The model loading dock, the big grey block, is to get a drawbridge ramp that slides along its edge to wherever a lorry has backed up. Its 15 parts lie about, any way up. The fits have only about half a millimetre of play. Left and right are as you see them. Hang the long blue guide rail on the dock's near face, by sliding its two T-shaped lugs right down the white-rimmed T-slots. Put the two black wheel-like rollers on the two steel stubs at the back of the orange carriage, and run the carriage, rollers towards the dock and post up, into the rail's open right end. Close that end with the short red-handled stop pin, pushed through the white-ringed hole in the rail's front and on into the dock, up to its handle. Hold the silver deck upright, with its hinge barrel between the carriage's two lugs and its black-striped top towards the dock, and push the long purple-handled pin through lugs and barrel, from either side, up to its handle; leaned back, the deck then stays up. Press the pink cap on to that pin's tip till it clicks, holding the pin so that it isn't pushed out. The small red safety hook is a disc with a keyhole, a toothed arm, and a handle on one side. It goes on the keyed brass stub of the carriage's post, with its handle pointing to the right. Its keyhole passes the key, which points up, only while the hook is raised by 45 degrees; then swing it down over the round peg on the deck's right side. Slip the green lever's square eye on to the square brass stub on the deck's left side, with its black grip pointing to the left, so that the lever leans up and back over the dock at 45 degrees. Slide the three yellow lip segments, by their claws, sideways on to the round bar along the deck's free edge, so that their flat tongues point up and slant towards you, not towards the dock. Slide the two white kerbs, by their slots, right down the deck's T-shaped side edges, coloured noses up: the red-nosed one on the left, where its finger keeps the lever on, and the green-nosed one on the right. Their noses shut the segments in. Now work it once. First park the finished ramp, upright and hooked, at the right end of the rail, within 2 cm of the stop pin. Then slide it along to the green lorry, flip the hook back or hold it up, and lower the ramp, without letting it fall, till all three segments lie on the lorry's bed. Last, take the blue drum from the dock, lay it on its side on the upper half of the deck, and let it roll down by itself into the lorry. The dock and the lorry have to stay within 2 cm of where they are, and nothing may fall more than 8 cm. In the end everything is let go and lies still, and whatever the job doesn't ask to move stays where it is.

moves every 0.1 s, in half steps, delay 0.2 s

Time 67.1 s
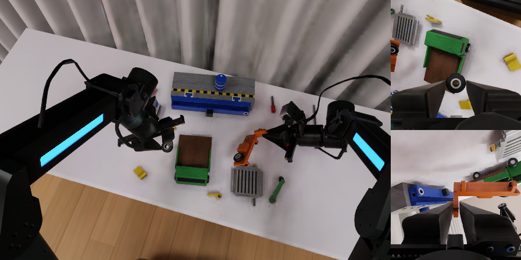C567 R551672321419553524457473414008 L485662308536593491407535488030

L525488512531580480490
L525488512531580478490
L527490511532580478490
L528490511532578478490
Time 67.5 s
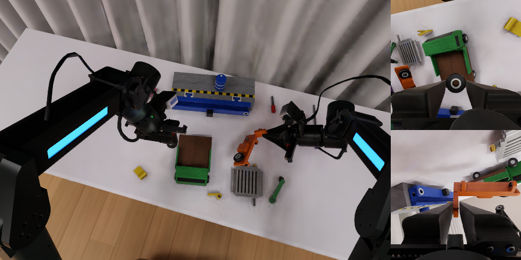C567 R551672321419553524457473414008 L488661310541591489417541538030

L528488511534578475490
L528488511534578475490
L528488511536578475490
L530488509536578473490
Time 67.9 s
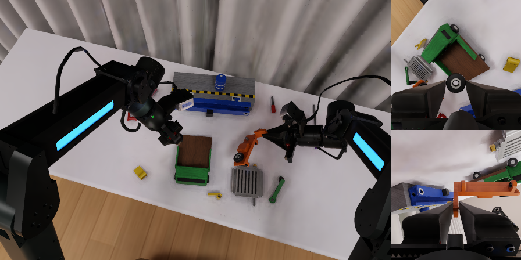C567 R551672321419553524457473414008 L492660312545588487449537578030

L532488508536576473490
L532488508536576473490
L532490506537574471490
L532490506537574471490
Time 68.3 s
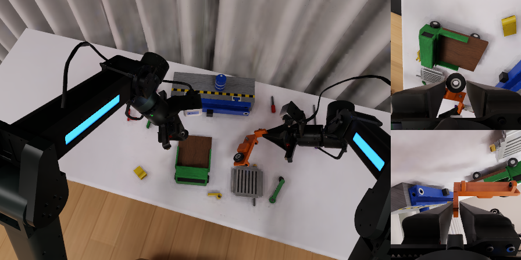C567 R551672321419553524457473414008 L496659314549586485495520598030

L532490508539574470490
L534490506539574470490
L533492504539572470490
L533494504539572468490
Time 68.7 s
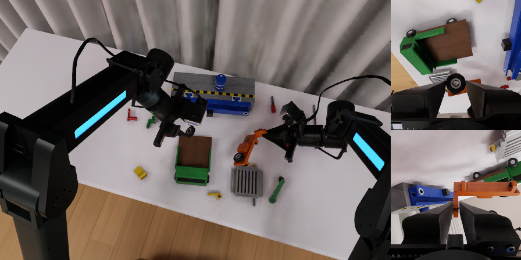C567 R551672321419553524457473414008 L500659317553583482540494592030

L536494506541570468490
L535496504541570468490
L537498503541570468490
L537500503541568468490
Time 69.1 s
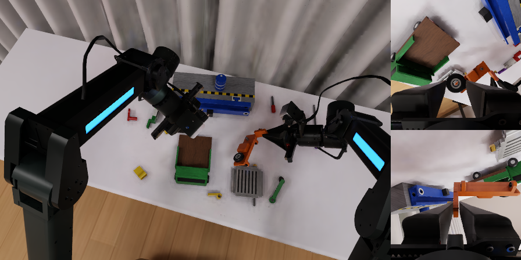C567 R551672321419553524457473414008 L505659319557579480571465562030

L560510505535558471490
L583520511530548474490
L604536511515528483490
L608546513504512489490
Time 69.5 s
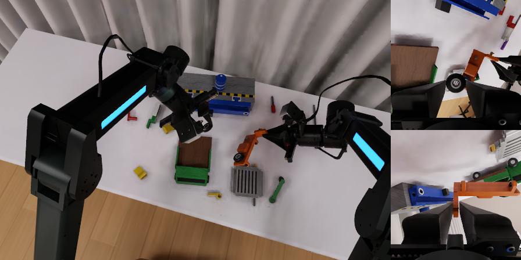C567 R551672321419553524457473414008 L513661321560576477580443520030

L595546509497502492490
L584546505495498495490
L560538493493498497490
L546534483495498497490
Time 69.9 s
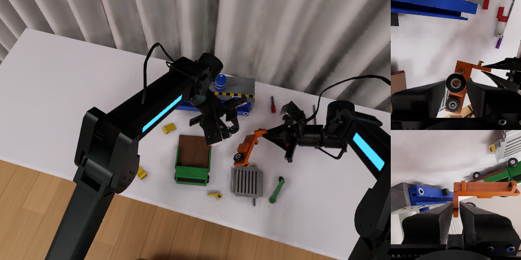C567 R551672321419553524457473414008 L532670323562575475578438508030

L524520487
L509508496
hold
hold
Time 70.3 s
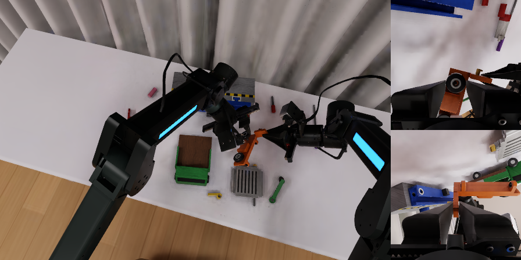C567 R551672321419553524457473414008 L539676321562574475578438508030

hold
hold
hold
hold
hold
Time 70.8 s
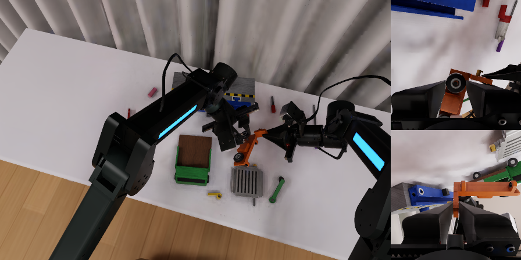C567 R551672321419553524457473414008 L539676322562574476578438509030

hold
hold
hold
L499500496493502497490
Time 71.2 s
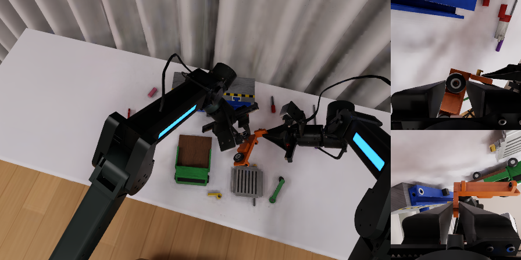C567 R551672321419553524457473414008 L539676321563573475577437510030

L499502494489504494490
L497502492491504496490
L497502494
hold
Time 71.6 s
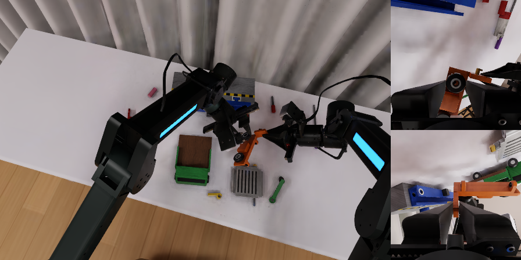C567 R551672321419553524457473414008 L539676320564571471576436512030

hold
hold
hold
L504500497502500500490
L506502497504498501490
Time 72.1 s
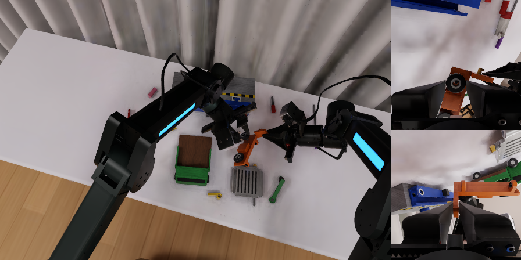C567 R551672321419553524457473414008 L539676321564570470576436512030

L506500497
L508498499507498503490
L508498497507498503490
L509500496507496503490
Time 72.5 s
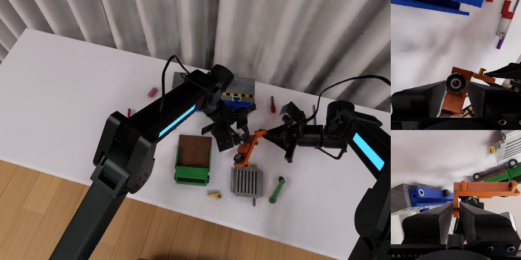C567 R551673321419554523457473414008 L539677320564571471576436512030

R498496500 L509502494
R498496500 L511502494
R498496500 L511504492
R496496501 L510506490
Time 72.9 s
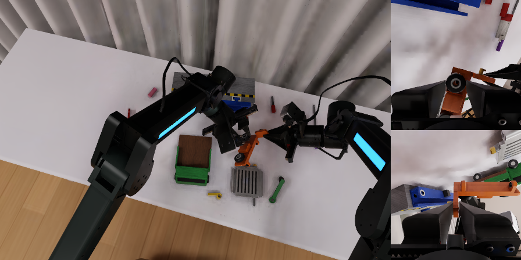C567 R551673321419554524457473414008 L539677320564572475576436512030

R496496501 L508504490
R496494501 L508502490
R496494501 L506502491
R496494501 L506502491
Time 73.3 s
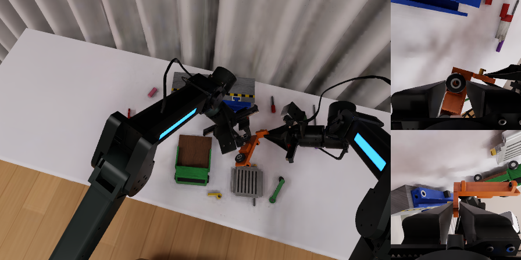C567 R552673321420555524456473414008 L540678320565572475576436512030

R496494501 L506502491
R496494501 L506502491
R496494501 L500500500
R496494501
R496494501
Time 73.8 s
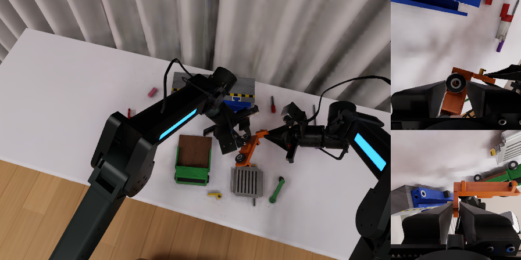C567 R552673321420554524457473414008 L540678320564573476576437512030

R502504500 L496506501
R506508499 L495506505
R506508499 L495506505
R506506499 L495504505
